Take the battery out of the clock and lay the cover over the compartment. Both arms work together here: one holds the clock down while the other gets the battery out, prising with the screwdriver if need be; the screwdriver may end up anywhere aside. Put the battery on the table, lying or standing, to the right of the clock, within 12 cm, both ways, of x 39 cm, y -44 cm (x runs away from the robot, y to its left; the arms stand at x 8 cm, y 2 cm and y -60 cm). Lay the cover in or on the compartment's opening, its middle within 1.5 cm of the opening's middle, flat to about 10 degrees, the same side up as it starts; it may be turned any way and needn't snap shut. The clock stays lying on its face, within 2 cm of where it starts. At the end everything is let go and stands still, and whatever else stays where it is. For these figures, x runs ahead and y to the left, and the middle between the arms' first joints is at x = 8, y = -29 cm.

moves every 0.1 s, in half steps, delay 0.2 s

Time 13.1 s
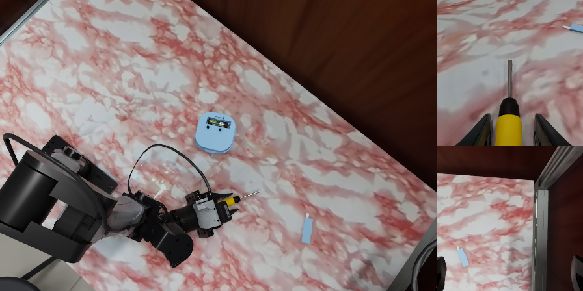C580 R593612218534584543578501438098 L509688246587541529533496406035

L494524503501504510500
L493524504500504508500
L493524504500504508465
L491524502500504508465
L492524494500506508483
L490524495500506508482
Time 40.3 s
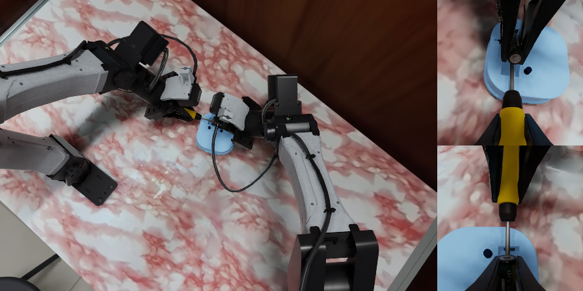C580 R499678298421558521528504596013 L484676296564571469482475405018

hold
L496498501
L490496504
R500494503 L479490506
R499490501 L468482510
R497480503 L462474521506504492490
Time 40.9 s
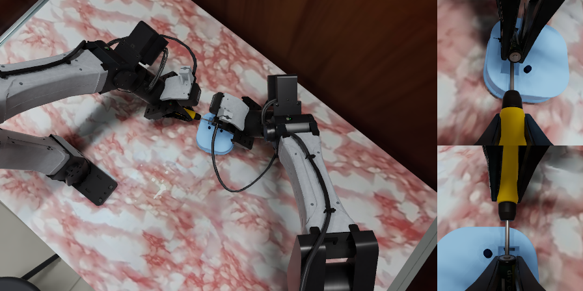C580 R499678298422559521529504596013 L483676296563571468482474405018

R496472504 L462470532513504488490
R493456507 L474470557522506474490
R492440512506500503490 L488468573528510463490
R492418518510498505490 L505482579528514450490
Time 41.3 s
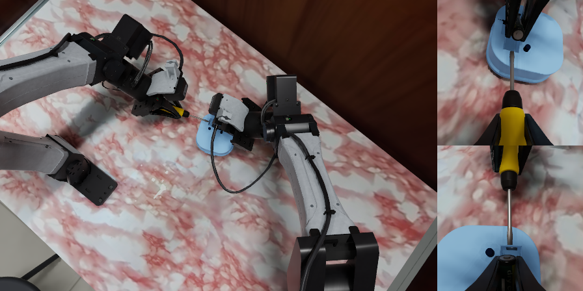C580 R499678297423560520529506596013 L477675298564569467484470406018

R489398524514498506490 L515500578526516443490
R489386529518498508490 L516524553518514448490
R489384529519498509490 L514536533512512454490
R489400526519498509490 L510538507504510463490
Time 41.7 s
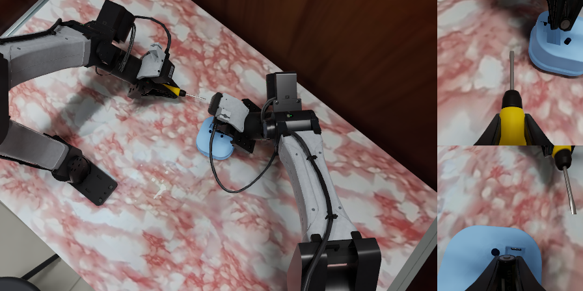C580 R500676295425564516530512595013 L475677310576560474479484404018

R489418524518496511490 L500542492498508474490
R489434521515496511490 L499528484495506483490
R488440519515496511490 L498516489498504489490
R489444518515496511490 L498502491498502491490
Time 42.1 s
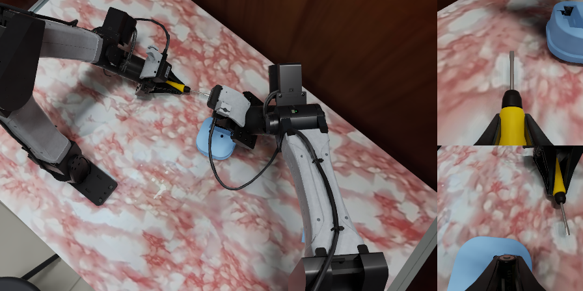C580 R500668296425563518530510595013 L477685316584547474473494404018

R489446518515496511490 L496500493497500494490
R489446518515496511490 L497498494
R489446518515496511490 L496500493
R488452514512496510490 L496500493497500497523
